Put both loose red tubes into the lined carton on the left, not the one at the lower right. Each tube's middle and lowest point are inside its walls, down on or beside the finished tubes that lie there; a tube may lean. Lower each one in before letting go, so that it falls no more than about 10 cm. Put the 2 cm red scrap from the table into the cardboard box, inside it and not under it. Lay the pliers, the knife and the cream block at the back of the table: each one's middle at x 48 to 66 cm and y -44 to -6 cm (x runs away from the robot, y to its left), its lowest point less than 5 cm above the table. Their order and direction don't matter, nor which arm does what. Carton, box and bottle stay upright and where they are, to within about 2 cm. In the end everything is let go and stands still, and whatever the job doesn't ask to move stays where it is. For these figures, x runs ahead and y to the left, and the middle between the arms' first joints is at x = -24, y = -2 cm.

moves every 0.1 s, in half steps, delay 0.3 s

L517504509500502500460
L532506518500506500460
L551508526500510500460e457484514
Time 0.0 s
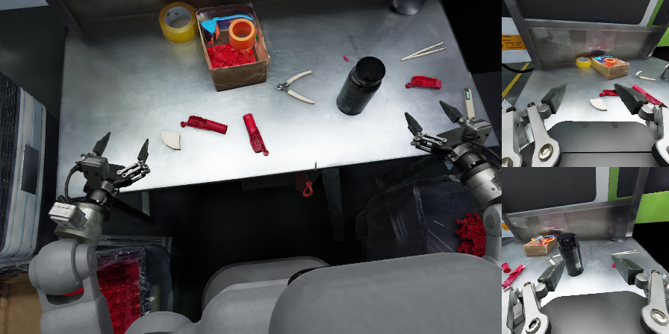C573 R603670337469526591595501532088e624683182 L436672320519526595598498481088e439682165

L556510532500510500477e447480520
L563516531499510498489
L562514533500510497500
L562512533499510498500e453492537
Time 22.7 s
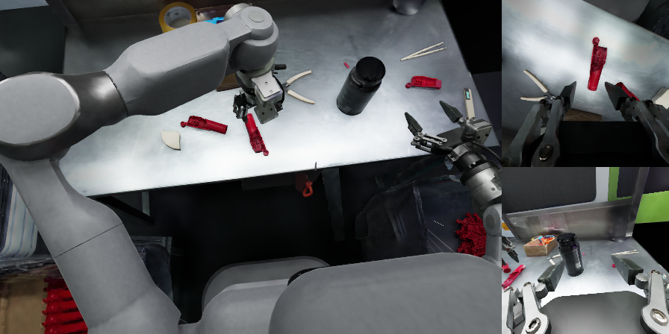C573 R603670337469526591595501532088e624683182 L510696340505600499410504456056e435596289

L487498493502506506500
L492500496
hold
hold
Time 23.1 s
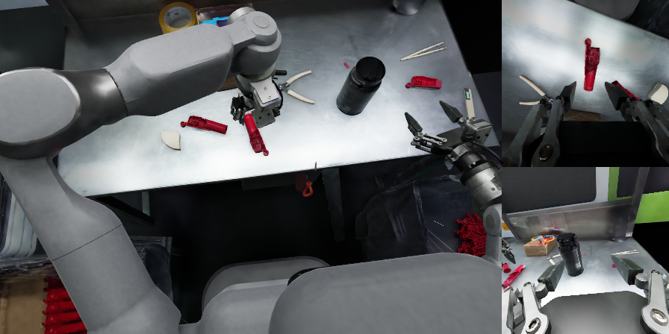C573 R603670337469526591595501532088e624683182 L508696338501600499408501461056e436591288

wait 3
L501514504501502502500
L501528507501506502500
L502546509497506500500
L500556513499504498500
L499552508
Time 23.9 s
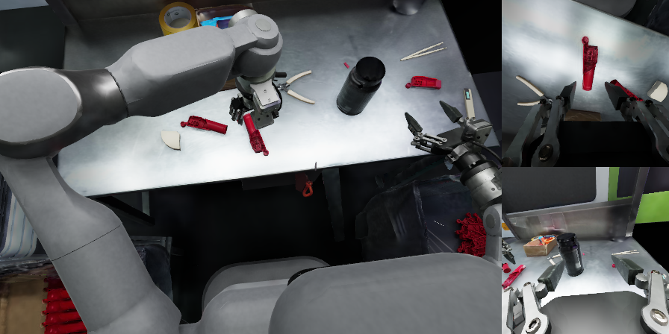C573 R603670337469526591595501532088e624683182 L507697338499600500407499463056e437592289

L500544500
L501534502
L501528502
L500514503500498500460
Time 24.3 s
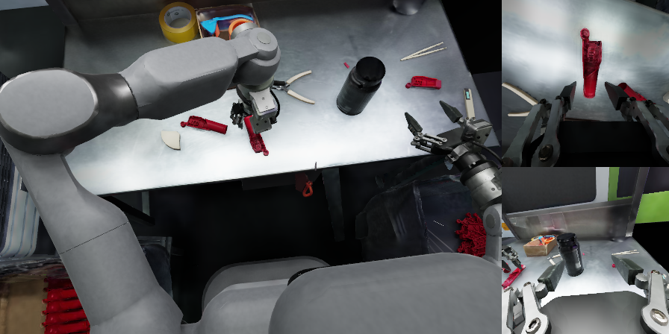C573 R603670337469526591595501532088e624683182 L507706340499600500406499466056e438596291

L500506503500500500460
L500500503500500500460
L501500502500498500474
L501500502500498500476
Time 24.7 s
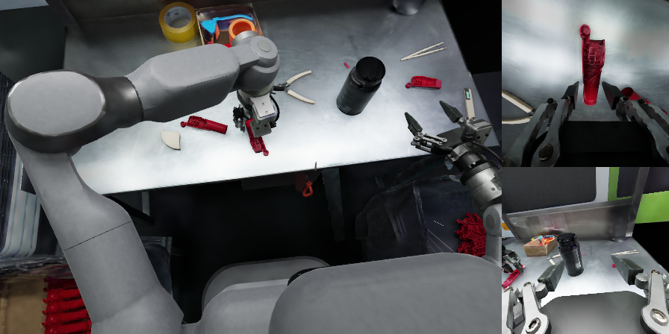C573 R603670337469526591595501532088e624683182 L507712340499600500406499466036e439599292

L501500502500500500476
L500500503500500500476
L500476503
L498452501
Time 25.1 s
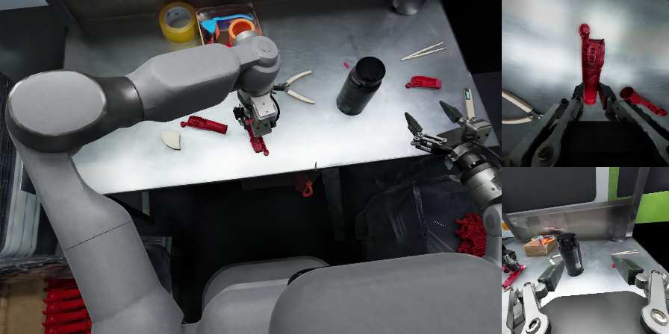C573 R603670337469526591595501532088e624683182 L507712340499600500406499466025e439598292

L502426503
L504416502
L504446505
L502482503
hold
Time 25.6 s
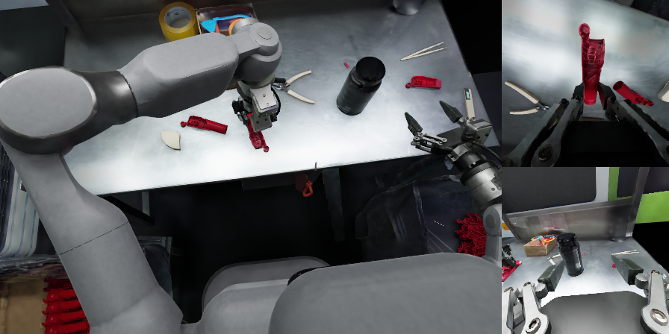C573 R603670337469526591595501532088e624683182 L506701339498600499406498466025e438594290

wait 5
L486498488500496497490
L470498475500494497490
L457496462502492499490
L454496455503492498490
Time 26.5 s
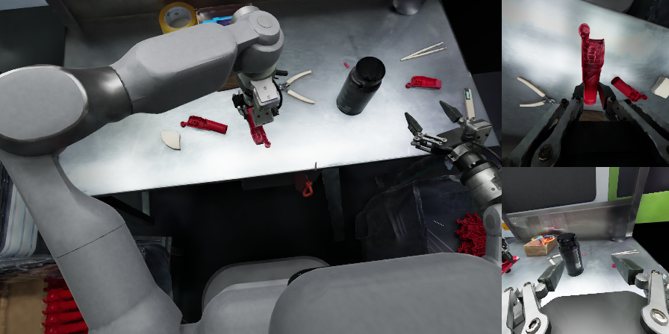C573 R603670337469526591595501532088e624683182 L506697339499600500406499466025e437591288

L451496452502492496490
L451496452502492496490
L451496452503492498490e445488447
L451498452503492498490e445490441
